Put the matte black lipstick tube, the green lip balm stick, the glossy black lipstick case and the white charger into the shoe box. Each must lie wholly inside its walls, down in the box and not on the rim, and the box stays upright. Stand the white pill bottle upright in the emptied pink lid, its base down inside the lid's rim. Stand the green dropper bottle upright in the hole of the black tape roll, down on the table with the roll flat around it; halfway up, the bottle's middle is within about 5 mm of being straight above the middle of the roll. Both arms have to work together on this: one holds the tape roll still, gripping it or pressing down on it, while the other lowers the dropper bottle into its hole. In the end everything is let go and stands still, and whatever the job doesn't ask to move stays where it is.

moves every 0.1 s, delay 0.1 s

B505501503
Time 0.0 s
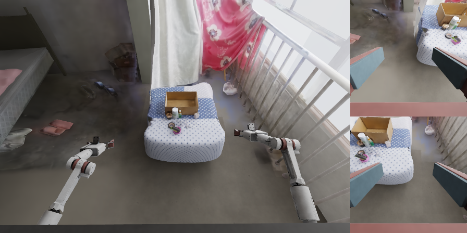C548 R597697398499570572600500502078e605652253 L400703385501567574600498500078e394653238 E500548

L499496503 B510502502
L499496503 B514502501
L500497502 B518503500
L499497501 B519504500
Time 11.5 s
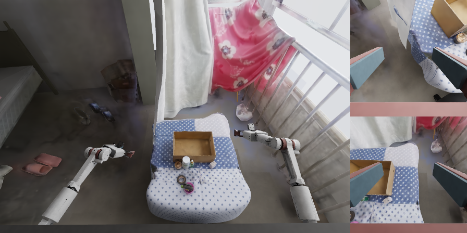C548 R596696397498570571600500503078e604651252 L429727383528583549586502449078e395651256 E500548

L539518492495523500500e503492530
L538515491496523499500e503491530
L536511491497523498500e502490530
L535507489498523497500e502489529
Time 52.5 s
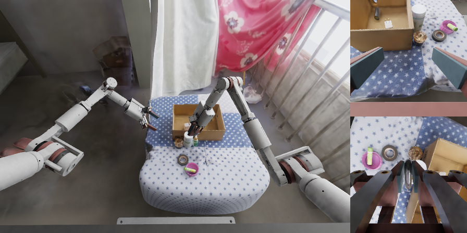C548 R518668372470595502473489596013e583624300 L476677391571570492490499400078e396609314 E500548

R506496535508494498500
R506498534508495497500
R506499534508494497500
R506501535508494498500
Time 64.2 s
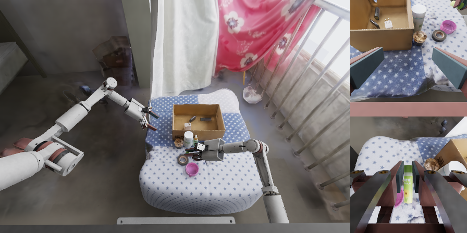C548 R513678351435569531527484595014e582650245 L476677391571570492490499400078e396609314 E500548

R511473539495507499500
R511482535496506499500
R510486532496505499500
R506491519498503499500
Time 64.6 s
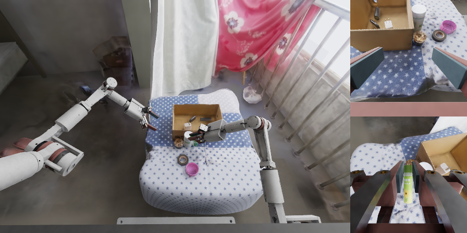C548 R518668366440573531537491593014e580646262 L476677391571570492490499400078e396609314 E500548

R507495521498503499500e505493521
R510498528496505499500e506489528
R513496535496505499500
R508497521497503500500
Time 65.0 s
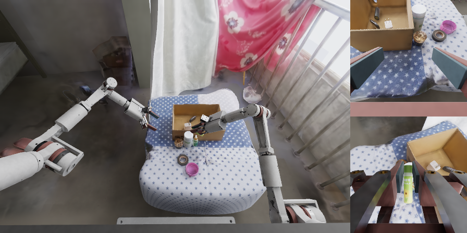C548 R522666376442576530542495591014e581642273 L476677391571570492490499400078e396609314 E500548

R508499522497504499500
R510502529496505499500
R511500534496505499500
R507500521498503499500
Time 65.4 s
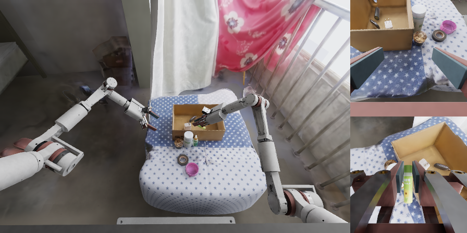C548 R526667387445578530547500588014e581637283 L476677391571570492490499400078e396609314 E500548

R506506520497504499500
R508515525495506499500
R509516529495506499500
R508522524495505499500
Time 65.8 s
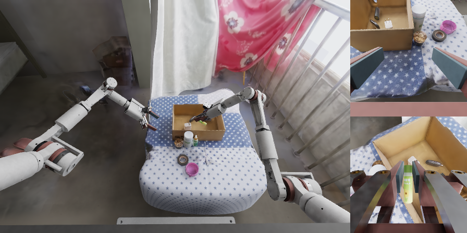C548 R529671397449581529554504584014e582631291 L476677391571570492490499400078e396609314 E500548

R507527520495505499500
R506530517495506499500
R503516510497504499500
R503518507497503499500
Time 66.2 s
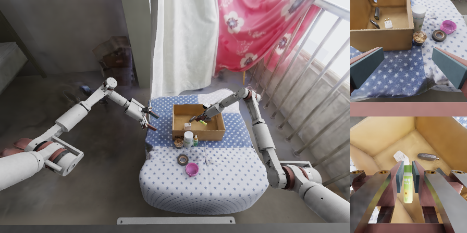C548 R532682405453584528561508579014e582626297 L476677391571570492490499400078e396609314 E500548

R504528511496504499500
R504530511496505499500
R503517508498503500500
R502514506498502500500
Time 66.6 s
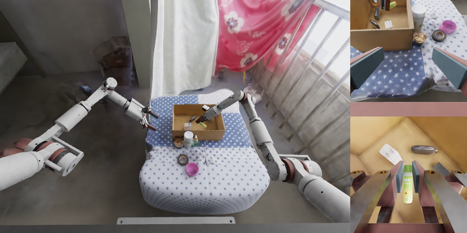C548 R534692409455586526565511575014e582622301 L476677391571570492490499400078e396609314 E500548

R502516506498502499500
R501514505498502500500
R501512504498502500500
R501508503
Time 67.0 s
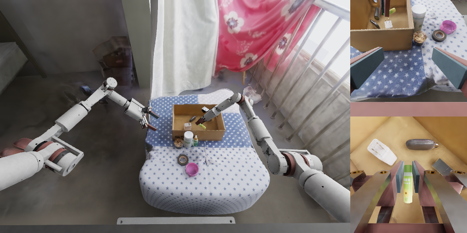C548 R534698411456586525568513573014e582618305 L476677391571570492490499400078e396609314 E500548

R501506502
R501506501
R500506500
R500505500
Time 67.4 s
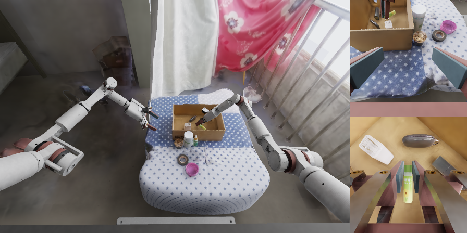C548 R535701412457587525568513572014e582617306 L476677391571570492490499400078e396609314 E500548

R500505500
R500505500
R500505500
R500503500
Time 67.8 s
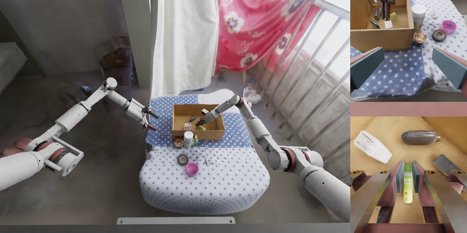C548 R535703412457587525568513572014e582616307 L476677391571570492490499400078e396609314 E500548

R500501500500500500516
R500501500500500500516
R500501500500500500512
hold
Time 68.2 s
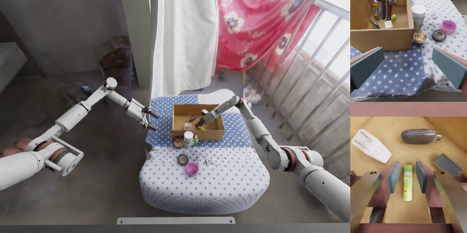C548 R535703412457587525568513572028e582616307 L476677391571570492490499400078e396609314 E500548

hold
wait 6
R502489498
R504478496
R504476494500497499500
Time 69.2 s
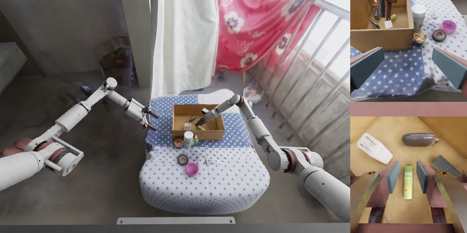C548 R535699412457587525568513572029e582617306 L476677391571570492490499400078e396609314 E500548

R503477491500494498500
R501476487502490497500
R500477483502486496500
R500480481501484496500
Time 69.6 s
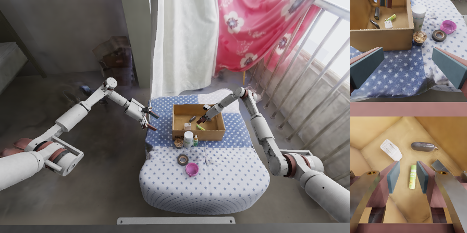C548 R536689407457588521559511580029e583620304 L476677391571570492490499400078e396609314 E500548

R500480481502484496500
R500481479502485496500
R500483477501484496500
R500486475501484495500
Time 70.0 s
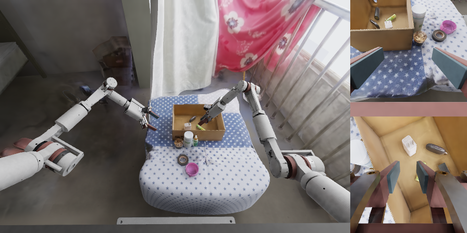C548 R536681398458590512539506592029e584621303 L476677391571570492490499400078e396609314 E500548

R499487474502485495500
R499489473502484496500
R499490474501485496500
R500494485501492497500
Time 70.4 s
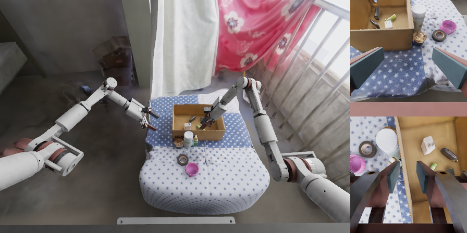C548 R535675387462592504516502599029e584623301 L476677391571570492490499400078e396609314 E500548

R498498487501493498500
R496500484501491498500
R496501486500491498500
R497505493500496499500
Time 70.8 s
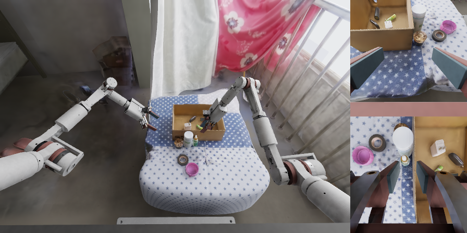C548 R535674380465594501503500600029e584625299 L476677391571570492490499400078e396609314 E500548

R497508498
R497508499
R498507499
R498506499
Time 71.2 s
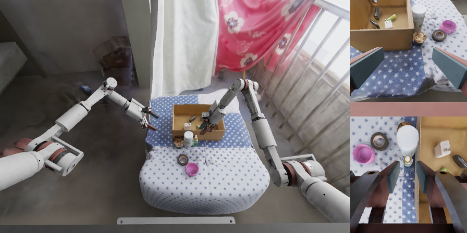C548 R534676379465594500501500600029e584625298 L476677391571570492490499400078e396609314 E500548

R498505500
R498505500
R498505499
R498504499
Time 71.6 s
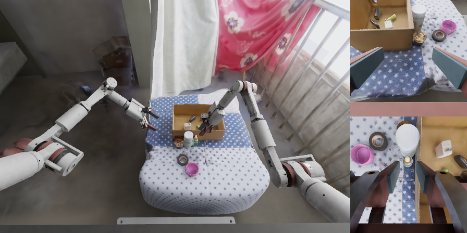C548 R533678379465594500501500600029e584626298 L476677391571570492490499400078e396609314 E500548

R499502500
hold
hold
hold
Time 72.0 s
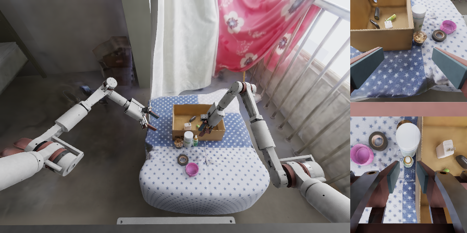C548 R533679379465594500501501600029e583626298 L476677391571570492490499400078e396610313 E500548

L501497501500499496500
L501493501500498493500
L500493500500497493500
L500494500500497493500
L499497500500499496500
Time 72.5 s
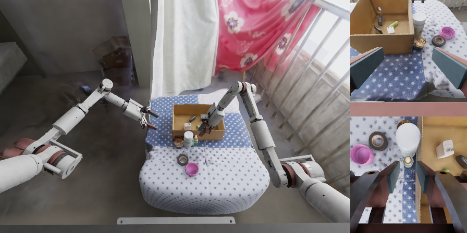C548 R533679379465594500501501600029e583626298 L477674391577564494493499400078e395612312 E500548

hold
hold
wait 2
L503504496e500505497
L510511486e500516488
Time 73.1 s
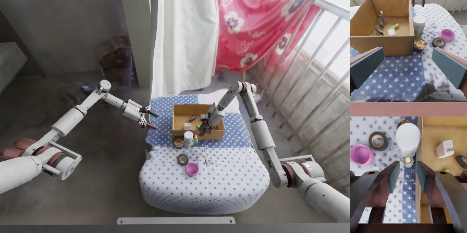C548 R533679379465594500501501600029e583626298 L477674391578562495494500400078e394614310 E500548

L520519471e500529476
L528524458500500499500e499538465
L534522448499500497500e499541458
L535516444499500496500e499539454
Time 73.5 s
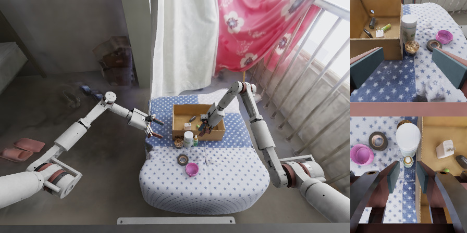C548 R533679379465594500501501600029e583626298 L486680378579561495494500400078e394625300 E500548

L532509446500500496500e499534455
L525503454499499496500e499526462
L515501470499499497500e500516475
L506501488e500506490
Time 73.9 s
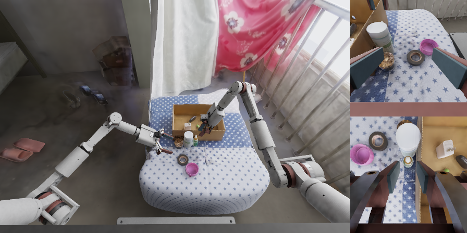C548 R533679379465594500501501600029e583626298 L498683359582556496495499400078e393637284 E500548

L501501497
hold
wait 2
L501506498500500498500
L503511497500499496500
